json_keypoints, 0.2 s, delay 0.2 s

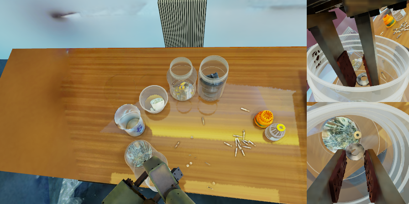R 360 76 151, 31 44 -84, -67 -53 -53, 17. L 354 64 167, 85 -53 -6, -39 -54 -74, 71. Camera 325 -27 800, 36 21 -91, 16 -97 -16
{"right": {"points": [322.7, 22.4, 252.2, 372.4, 85.5, 161.1, 347.7, 66.0, 141.7]}, "left": {"points": [252.1, 128.0, 173.9, 335.8, 39.7, 133.3, 371.3, 88.8, 200.6]}}

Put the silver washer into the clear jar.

{"right": {"points": [323.7, 22.5, 249.2, 378.5, 89.3, 162.0, 343.7, 62.0, 134.7]}, "left": {"points": [252.0, 128.0, 173.8, 338.1, 43.1, 137.8, 368.7, 85.3, 195.7]}}
